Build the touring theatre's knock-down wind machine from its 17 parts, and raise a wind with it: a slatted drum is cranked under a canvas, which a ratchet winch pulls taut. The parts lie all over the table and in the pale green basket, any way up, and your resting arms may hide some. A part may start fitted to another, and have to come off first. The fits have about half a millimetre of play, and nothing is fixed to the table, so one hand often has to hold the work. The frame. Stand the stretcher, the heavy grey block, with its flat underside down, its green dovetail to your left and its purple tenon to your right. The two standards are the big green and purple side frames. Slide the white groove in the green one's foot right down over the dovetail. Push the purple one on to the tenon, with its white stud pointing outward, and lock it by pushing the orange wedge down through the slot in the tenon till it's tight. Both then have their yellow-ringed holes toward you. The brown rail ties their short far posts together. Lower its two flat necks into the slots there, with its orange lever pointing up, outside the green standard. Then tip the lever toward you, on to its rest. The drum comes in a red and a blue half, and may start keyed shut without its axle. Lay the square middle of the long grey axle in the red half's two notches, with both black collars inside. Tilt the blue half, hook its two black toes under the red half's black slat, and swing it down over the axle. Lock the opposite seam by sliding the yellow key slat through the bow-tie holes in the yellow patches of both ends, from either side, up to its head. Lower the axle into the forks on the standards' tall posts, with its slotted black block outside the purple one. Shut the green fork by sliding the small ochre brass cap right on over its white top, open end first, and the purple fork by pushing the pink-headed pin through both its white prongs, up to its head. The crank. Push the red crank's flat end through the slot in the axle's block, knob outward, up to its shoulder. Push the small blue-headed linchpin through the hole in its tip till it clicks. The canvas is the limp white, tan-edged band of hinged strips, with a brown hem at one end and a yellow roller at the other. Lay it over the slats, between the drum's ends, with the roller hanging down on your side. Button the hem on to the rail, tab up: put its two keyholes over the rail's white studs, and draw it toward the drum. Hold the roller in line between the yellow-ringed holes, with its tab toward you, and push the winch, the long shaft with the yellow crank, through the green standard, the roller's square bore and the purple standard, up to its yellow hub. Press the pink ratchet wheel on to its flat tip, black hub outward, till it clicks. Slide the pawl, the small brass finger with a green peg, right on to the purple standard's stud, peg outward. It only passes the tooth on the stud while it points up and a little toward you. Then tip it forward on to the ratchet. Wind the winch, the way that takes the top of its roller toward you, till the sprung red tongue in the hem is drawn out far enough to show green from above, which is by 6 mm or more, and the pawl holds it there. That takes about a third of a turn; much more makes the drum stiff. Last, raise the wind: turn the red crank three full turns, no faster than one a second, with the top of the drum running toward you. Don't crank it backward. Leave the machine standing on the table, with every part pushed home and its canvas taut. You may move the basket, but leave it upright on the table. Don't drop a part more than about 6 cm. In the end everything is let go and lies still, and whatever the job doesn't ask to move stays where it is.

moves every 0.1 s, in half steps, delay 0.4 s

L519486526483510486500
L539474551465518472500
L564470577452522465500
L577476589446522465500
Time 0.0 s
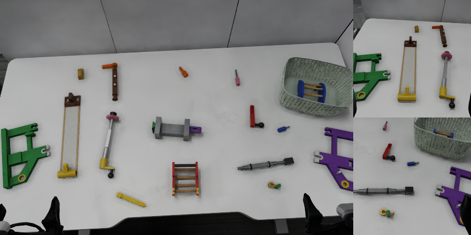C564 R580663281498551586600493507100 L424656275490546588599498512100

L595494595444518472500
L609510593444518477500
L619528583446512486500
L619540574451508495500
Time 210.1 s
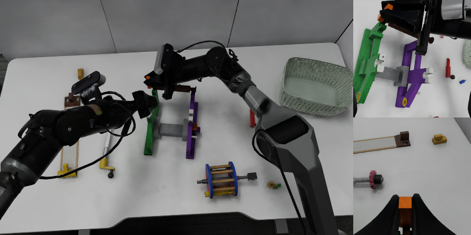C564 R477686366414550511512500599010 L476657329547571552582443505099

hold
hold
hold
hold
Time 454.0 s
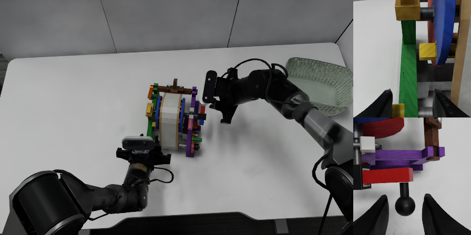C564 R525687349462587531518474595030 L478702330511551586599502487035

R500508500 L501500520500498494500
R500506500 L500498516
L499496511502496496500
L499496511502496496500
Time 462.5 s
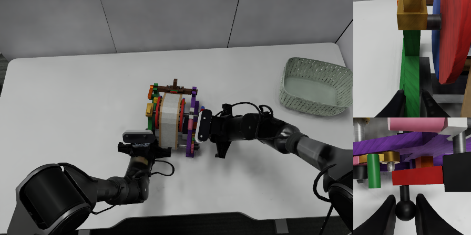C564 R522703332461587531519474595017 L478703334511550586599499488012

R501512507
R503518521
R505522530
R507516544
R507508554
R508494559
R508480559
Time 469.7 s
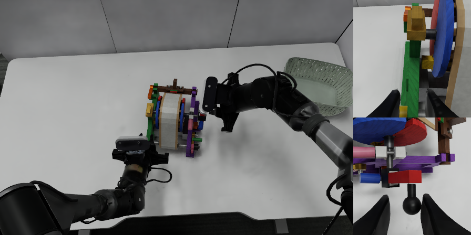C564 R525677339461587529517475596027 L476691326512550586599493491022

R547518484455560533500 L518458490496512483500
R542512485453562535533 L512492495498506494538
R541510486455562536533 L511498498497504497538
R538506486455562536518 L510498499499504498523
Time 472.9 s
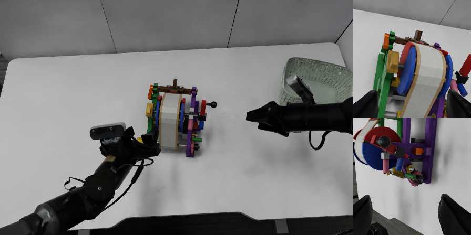C564 R547672328425562524563577497059 L478670321532551580593465486059

hold
hold
hold
hold
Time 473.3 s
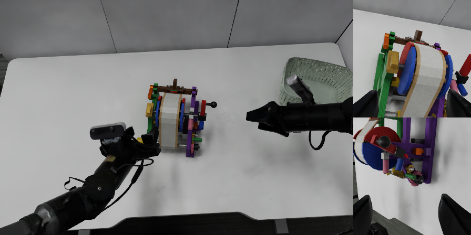C564 R547672328425562524563577497059 L478670321532551580593465486059

done
